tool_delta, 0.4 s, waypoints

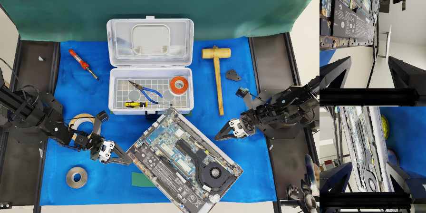R 209 865 191, -82 49 -29, 46 87 19, 52. L -95 846 110, 91 24 -32, 24 -97 -5, 53. Camera 1001, 1 94 33, 100 -1 0

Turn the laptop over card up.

R507511504504492492501 L458488546484553492499
